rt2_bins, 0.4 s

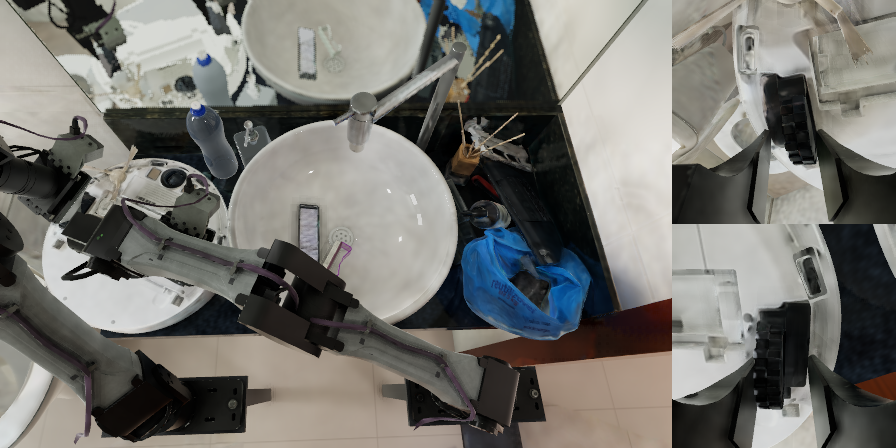R 240 245 92, 41 -14 -90, -44 -90 -6, 37. L 353 484 103, 28 -10 -95, -62 -77 -10, 38. Camera 20 0 811, 37 -3 -93, -3 -100 2

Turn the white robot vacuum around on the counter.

0 127 129 128 128 127 124 255 130 127 128 128 128 125 255
